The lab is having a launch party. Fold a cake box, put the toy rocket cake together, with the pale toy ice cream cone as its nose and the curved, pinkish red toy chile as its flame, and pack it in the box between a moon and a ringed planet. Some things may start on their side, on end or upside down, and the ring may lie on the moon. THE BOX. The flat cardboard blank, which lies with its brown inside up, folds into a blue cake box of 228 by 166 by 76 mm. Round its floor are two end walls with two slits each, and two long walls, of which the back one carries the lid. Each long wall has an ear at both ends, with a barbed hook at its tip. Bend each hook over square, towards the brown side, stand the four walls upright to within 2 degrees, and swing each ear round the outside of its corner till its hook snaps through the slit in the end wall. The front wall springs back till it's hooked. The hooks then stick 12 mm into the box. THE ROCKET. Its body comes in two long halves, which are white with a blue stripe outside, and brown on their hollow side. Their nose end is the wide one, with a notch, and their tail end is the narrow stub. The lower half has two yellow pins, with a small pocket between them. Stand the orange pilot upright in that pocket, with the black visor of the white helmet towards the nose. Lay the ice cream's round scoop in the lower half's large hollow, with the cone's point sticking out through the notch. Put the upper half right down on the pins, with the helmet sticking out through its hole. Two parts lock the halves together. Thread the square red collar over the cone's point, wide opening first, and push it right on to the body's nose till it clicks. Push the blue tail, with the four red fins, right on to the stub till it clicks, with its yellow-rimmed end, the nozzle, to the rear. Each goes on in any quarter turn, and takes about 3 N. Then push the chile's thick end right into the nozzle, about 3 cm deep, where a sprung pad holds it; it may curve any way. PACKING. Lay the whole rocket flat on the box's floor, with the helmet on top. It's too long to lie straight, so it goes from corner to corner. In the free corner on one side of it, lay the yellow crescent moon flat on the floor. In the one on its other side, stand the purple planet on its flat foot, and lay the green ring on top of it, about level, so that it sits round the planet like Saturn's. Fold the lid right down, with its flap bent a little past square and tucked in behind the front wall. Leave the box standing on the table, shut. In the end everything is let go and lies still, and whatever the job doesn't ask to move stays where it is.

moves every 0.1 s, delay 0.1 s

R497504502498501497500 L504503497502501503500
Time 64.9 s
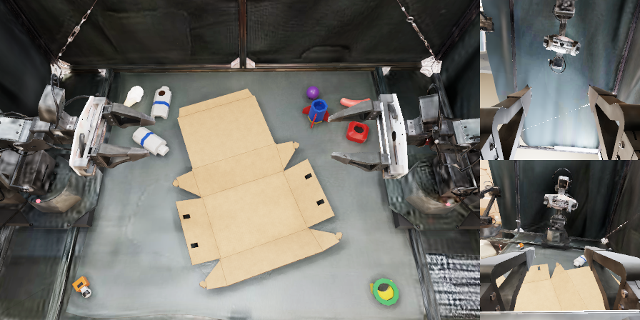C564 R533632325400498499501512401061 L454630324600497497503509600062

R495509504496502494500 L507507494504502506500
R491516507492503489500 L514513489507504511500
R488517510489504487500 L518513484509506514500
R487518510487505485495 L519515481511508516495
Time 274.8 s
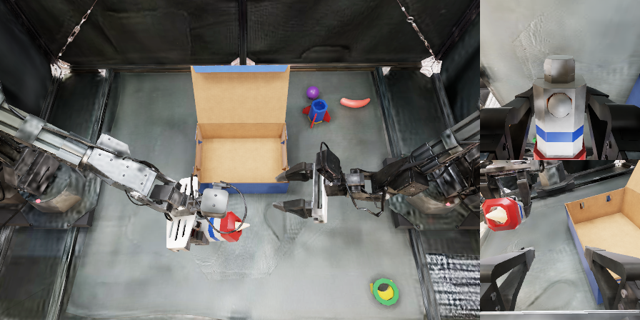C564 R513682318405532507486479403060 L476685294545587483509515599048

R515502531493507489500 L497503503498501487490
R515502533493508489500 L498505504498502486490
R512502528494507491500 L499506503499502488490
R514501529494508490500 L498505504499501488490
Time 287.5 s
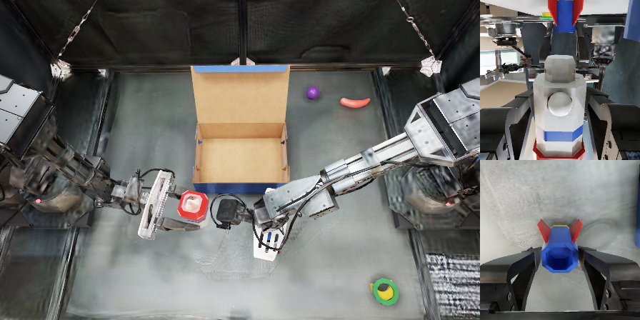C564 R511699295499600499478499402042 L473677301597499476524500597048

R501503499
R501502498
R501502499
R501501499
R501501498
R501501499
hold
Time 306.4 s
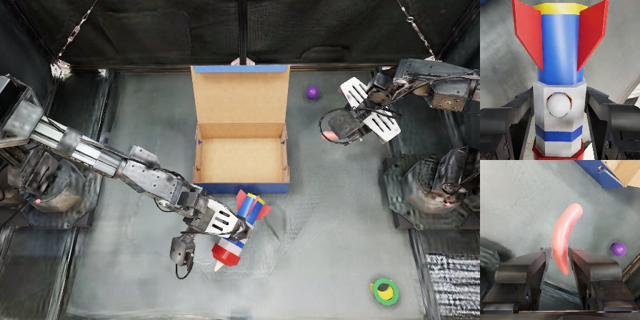C564 R557673352486598511558517421019 L493691296552584486571449452047

R481498472509493498490 L494494494508512504490
R481498475508493498490 L495494494507510503490
R480501475508493498490 L494496494507511504490
R478503474510495499490 L495498494508513505490
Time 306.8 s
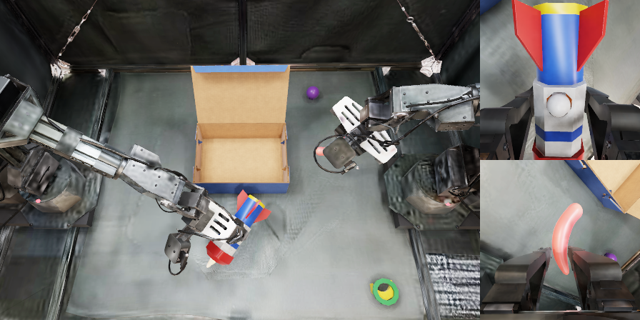C564 R552672342486597519565523427019 L492691296546588488566457439047

R479503474509494499490 L496499494507511505490
R479503472509494501490 L495501494507512505490
R479503470510495502490 L493502495507513506490
R481503473509495502490 L494503495506511506490
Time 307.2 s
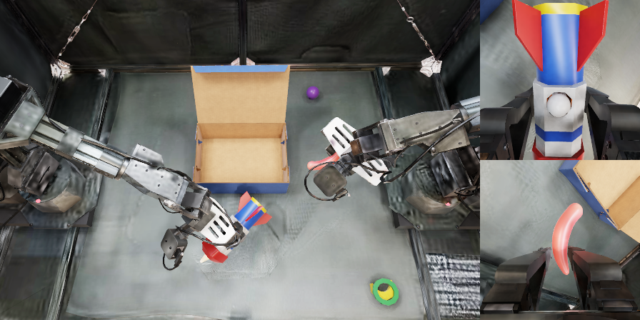C564 R546673333485595529568531433018 L490691296539591490559467426047

R479507473510496502490 L494502494506512506490
R476510472511498503490 L493502495507514507490
R478509475510498503490 L493502494506512506490
R479510473510497504490 L492502495506512507490
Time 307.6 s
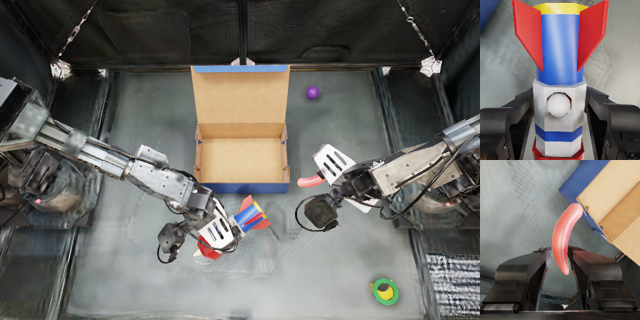C564 R540676323481590539569540440018 L489692296531595492549477416047

R479512472511498506490 L492501494506514507490
R481511474509497506490 L492501496505512506490
R481513473509497506490 L492502494505512507490
R480515472509498508490 L492503495506514508490
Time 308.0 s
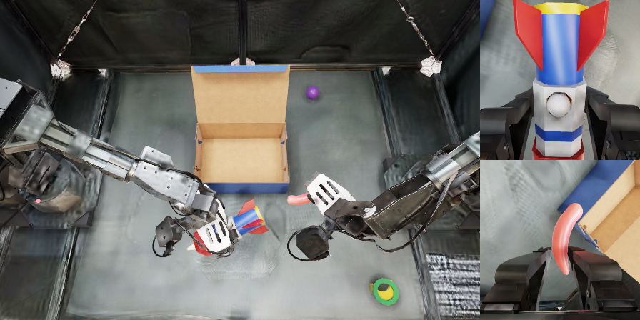C564 R534679314475584548567551446018 L487692296524597494538485409047

R482513474508498507490 L492502494505512507490
R483515475508498507490 L493501495504512506490
R483515478507499508490 L493502495504512507490
R484515479506499507490 L493502496504511507490
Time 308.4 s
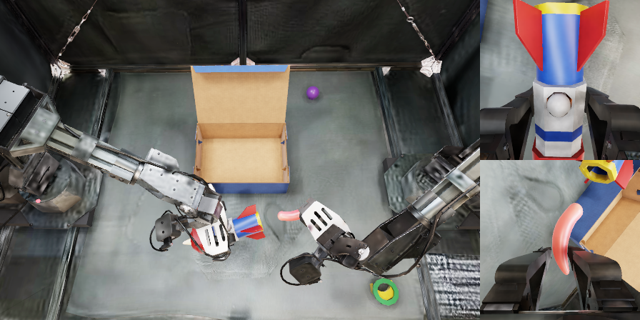C564 R529684306468577556563561452018 L485693296516599497526493404047

R487511484505498506490 L494502495503509506490
R487509487504498505490 L493501495502509505490
R488507490503499504490 L493501494502509505490
R488506491502499504490 L494500495502509505490
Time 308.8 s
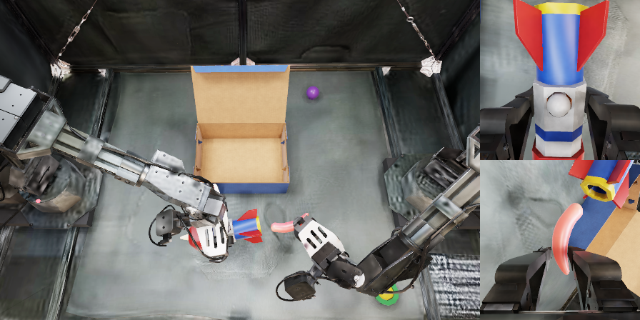C564 R526689300463571559559567456018 L484694296510599499516497401047

R489504492501499504490 L494500495502507505490
R490504492501499503490 L494500494502507504490
R491504493501499503490 L495500495502506504490
R490502495 L494500495502507505490
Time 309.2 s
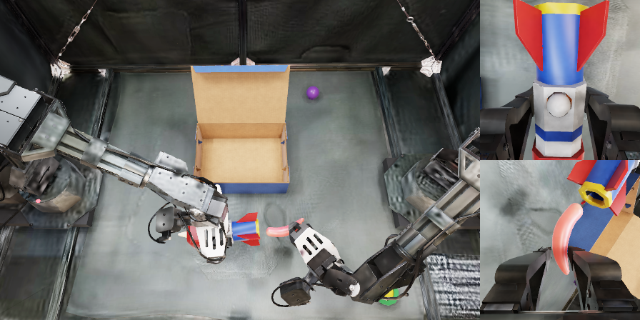C564 R523691298461569561557570457018 L483694296506600500509499400047

R489500497 L493500496502509505490
R491500497 L494500496501507504490
R493499499 L495500496501505503490
R494500501 L496500496501503502490
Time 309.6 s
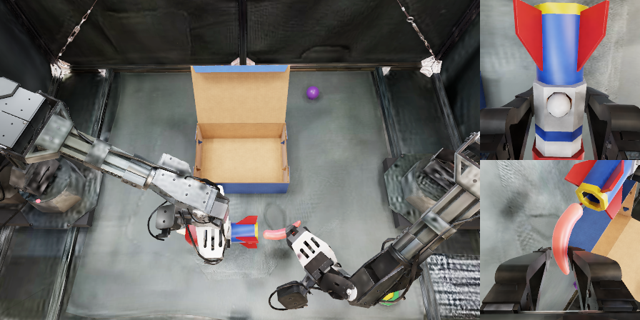C564 R522691297460569561557571458018 L482694296502600501503501400047

R494499500 L497499496
R495500501 L497499496
R495500501 L496499496
R496499501 L498499496
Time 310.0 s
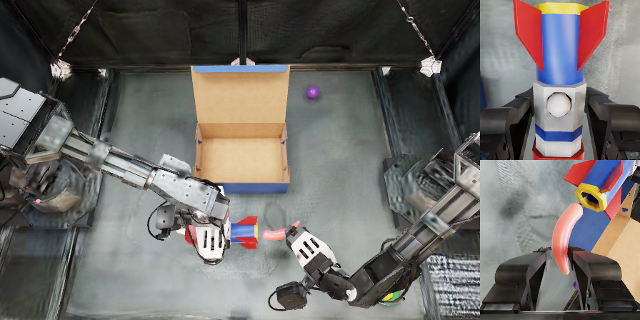C564 R521691297459568560557571458018 L482694295501600501502501400047

R497499501 L499500498
hold
hold
hold
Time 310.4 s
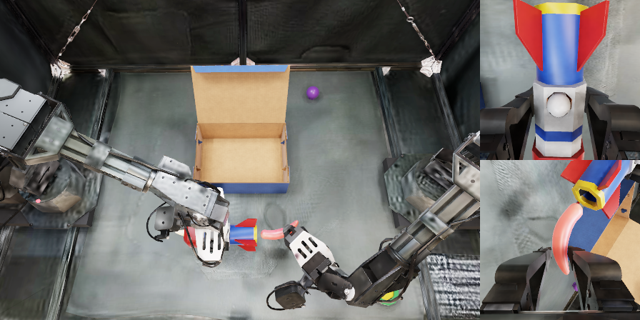C564 R520691297459568560556571458018 L481694294501600502500502400047

hold
R500499499502501500490
R500498498503502500490
R500496497504503501490
R500495495505504501490
R500496494504503501490
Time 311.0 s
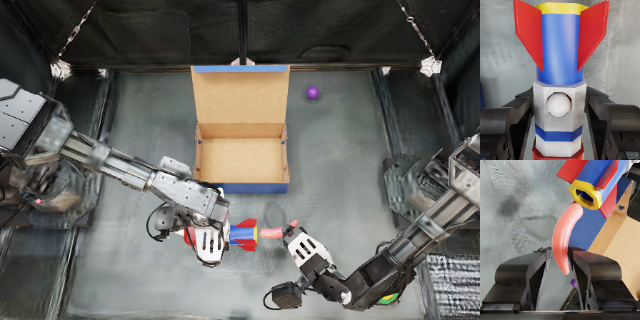C564 R519690297461566564555573459018 L481694294501600502500502400047

R500497495502502501490
R500499496
R501499497
R502499497
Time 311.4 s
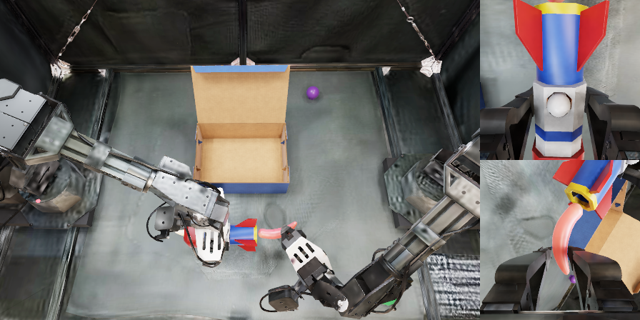C564 R519689297462564567554574460018 L481694294501600502500502400047

R501500497
R501499497
R502500497
R501499498
R502500497
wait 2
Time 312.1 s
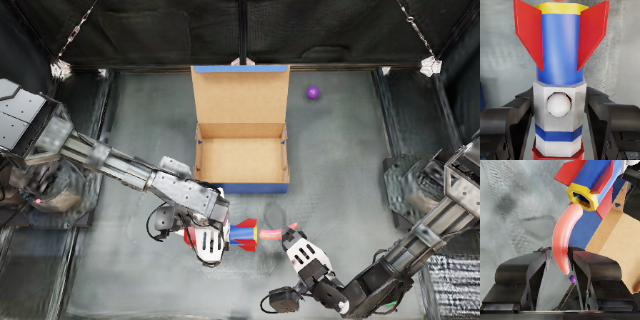C564 R519689296462564567554574460018 L481694294501600502500502400047

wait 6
R498500499
R497500499
R493500500
R491501502
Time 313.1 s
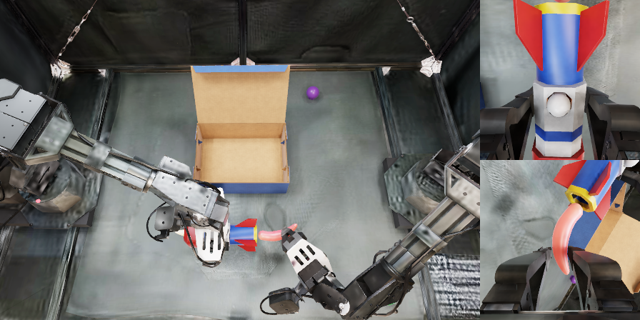C564 R519689295461564567553574459018 L481694294501600502500502400047

R488500502
R487500505
R486501505
R486501505
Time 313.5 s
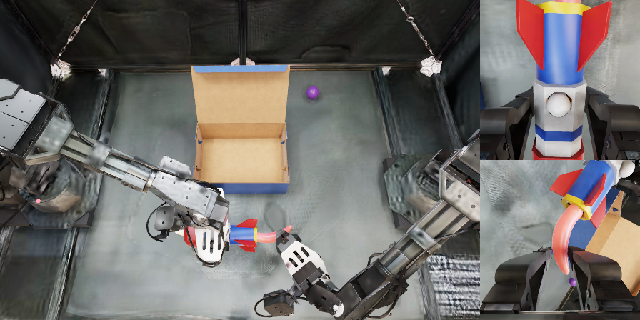C564 R516689294461564566553574460018 L481694294501600502500502400047

R486501505
R487501504
R490500504
R491500504
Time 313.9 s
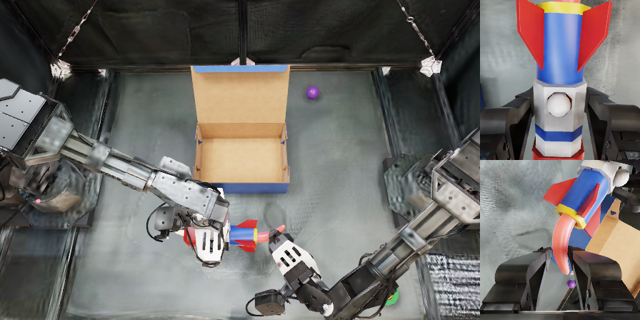C564 R512689295461564567553574460018 L481694294501600502500502400047

R490500504
R490500504
R492501504
R494501504
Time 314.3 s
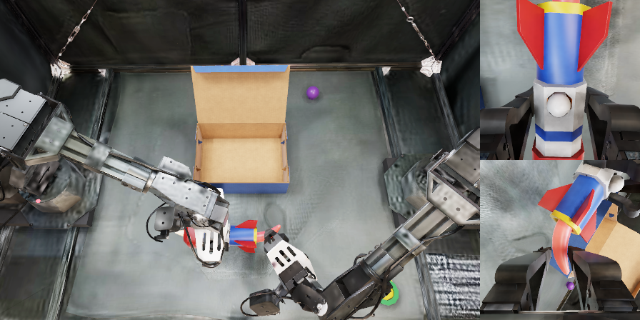C564 R509689295461564567553574460018 L481694294501600502500502400047

R497501504
R498501504
R500501504
R502501504
R502500503
R501501504
R501501505
R501501505
R502501504
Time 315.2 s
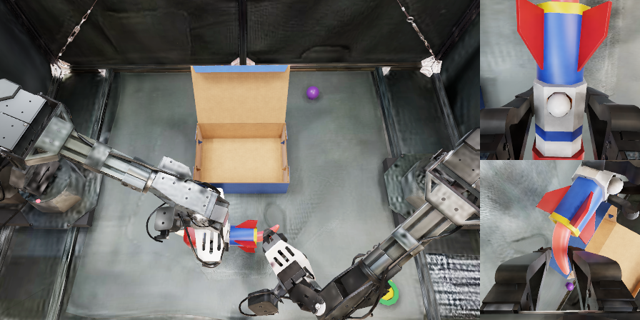C564 R509689295461564567553575460018 L481694294501600502500502400047

R501500503
R501499502
hold
hold
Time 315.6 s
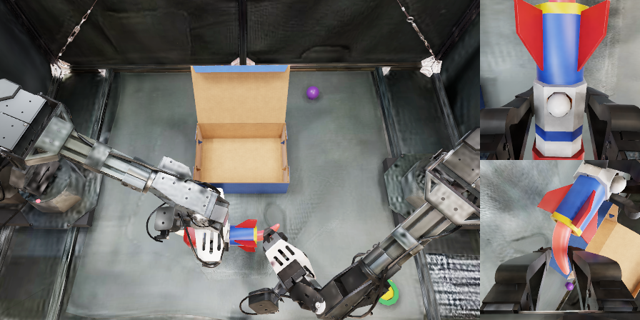C564 R509689295461564567554574460018 L481694294501600502500502400047

hold
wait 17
R500501500500501500514
R499500499500500500505
hold
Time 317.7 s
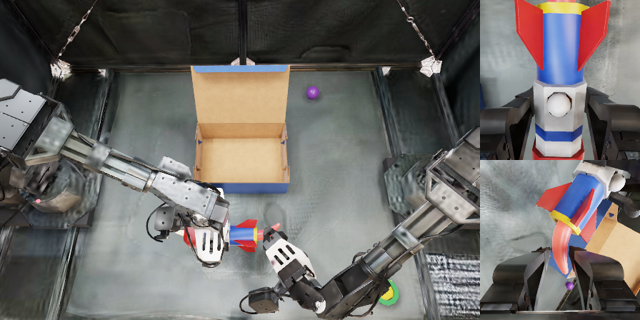C564 R509689296462564567553574460024 L481694294501600502500502400047

hold
hold
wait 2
R500501499500500500506
R499500499500500500506
